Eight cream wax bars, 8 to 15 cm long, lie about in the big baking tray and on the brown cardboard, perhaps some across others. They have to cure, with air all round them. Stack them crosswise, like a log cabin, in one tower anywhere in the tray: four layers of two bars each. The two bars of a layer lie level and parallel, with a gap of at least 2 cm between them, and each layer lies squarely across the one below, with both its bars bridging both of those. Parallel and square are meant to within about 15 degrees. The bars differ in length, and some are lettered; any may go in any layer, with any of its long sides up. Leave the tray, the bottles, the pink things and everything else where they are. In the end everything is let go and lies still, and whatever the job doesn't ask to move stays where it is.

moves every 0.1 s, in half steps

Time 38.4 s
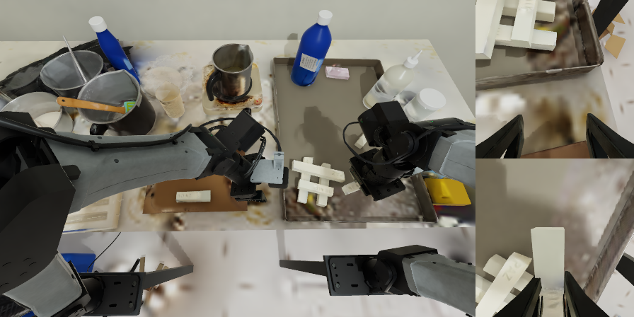C565 R581630290519598508543499409021 L518635288558581486486493401058

R423492533499370502490 L353452504511486487500
R420492536501370503490 L349458502511486487500
R426496532500384504490 L347464497510488491500
R433502530500398504490 L342470493509490493500
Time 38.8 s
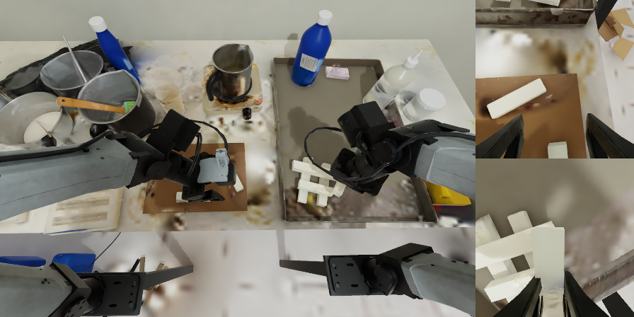C565 R571630293513598516586497449021 L491632289561579496498497400058

R450514524502428507490 L350478488508492495500
R463522518502454507490 L356488479503494497500
R473518513503472508490 L403510474
R476510512503484508490 L444526472501504498500
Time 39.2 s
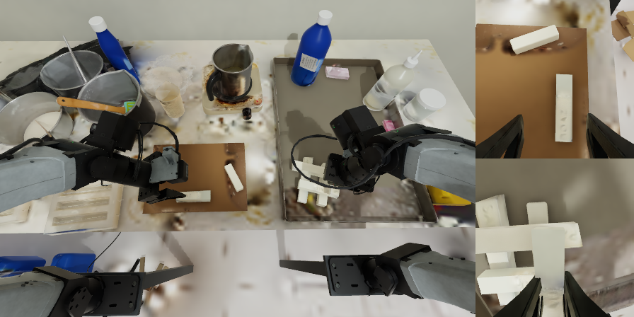C565 R568634294510598516595495470021 L468632290562579504508499400058

R478500513503490508490 L485530473501508498500
R479496511503492508490 L505528481499508497500
R480496507503494508490 L511514494501506496500
R480496507503494508490 L509504499
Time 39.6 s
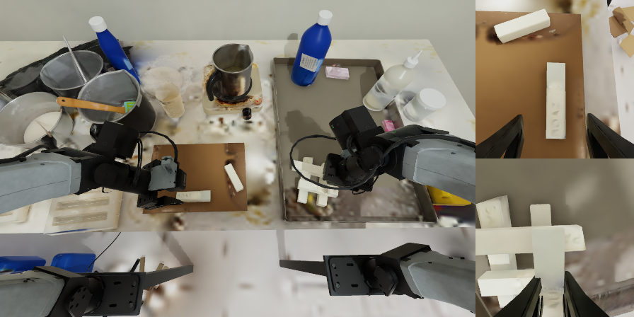C565 R568635295509598517596496471021 L467637287562579502505499400058

R483494506503494508490 L508496497
R485496505502496505490 L507494494
R490496505 L505496491
R494496504 L504496489
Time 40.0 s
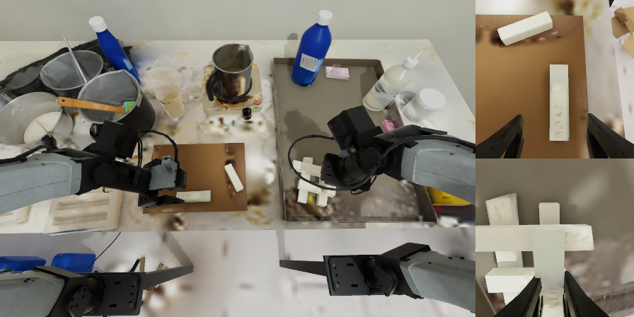C565 R566635295507598517596498473021 L467637288562578503505500400058

R496496505 L504498489
R499496504 L504498491
R500496504 L502496494
R500496504 L501496496
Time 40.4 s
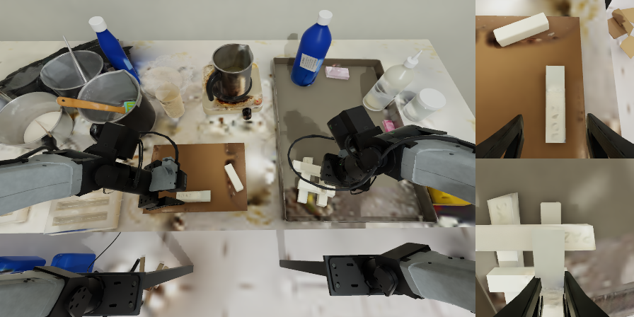C565 R566635295506598517596498474021 L468637287563578502504499400058

R500496504 L501496498
R500496504
R500496504
R500496504
R500496504
R499496502
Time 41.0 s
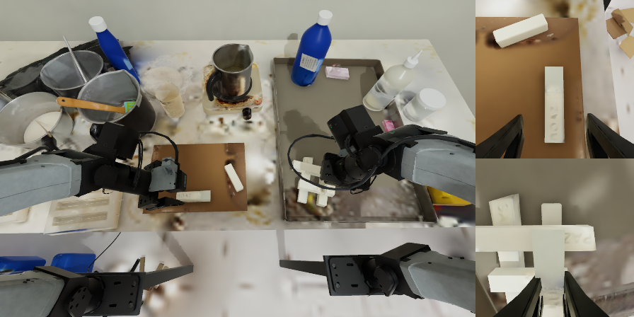C565 R565634296506598518596499474021 L468637287563578502504499400058

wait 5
R502504501 L502504501
R502508501 L504508500
R502520501 L513528501
R503530503497502501490 L521546502
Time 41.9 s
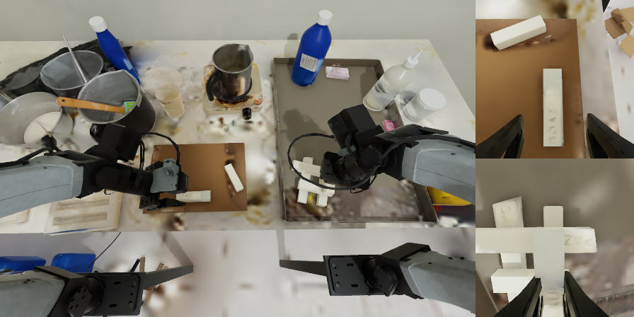C565 R565634297506598520596500474021 L469638286563577501502500400058

R504534500 L525564503
R505538493 L525570507
R505530487 L518552515
R505526487 L511534521506494500500
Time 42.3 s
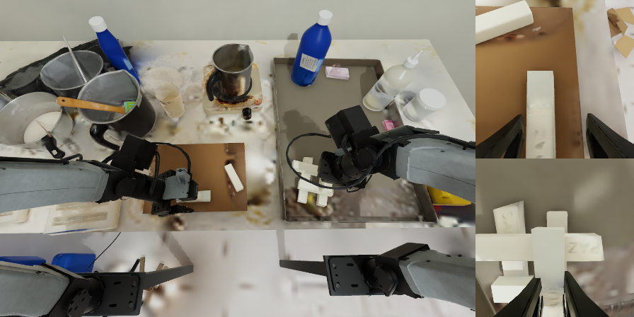C565 R565636298505598520596500474021 L473647284564577498501497400058

R505522487 L504518523506494500500
R508522486494500500490 L500514517506496502500
R508522484494500500490 L496514509
R507522481492500499490 L495516507
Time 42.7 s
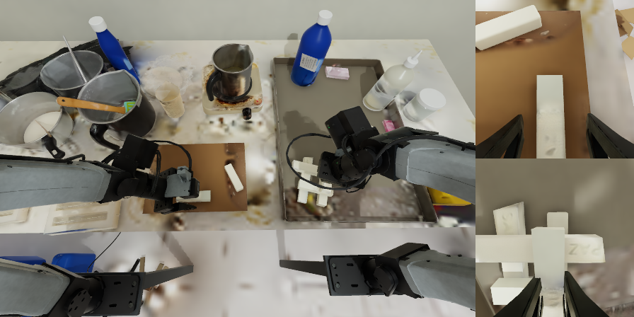C565 R565637297505598520596500473021 L474647286565576501502500400058

R506518485494500500490 L494516504
R503510493 L494516504499496504500
R501504498500500500519 L495514502499496504460
R501502496498500499519 L495508502499498504460
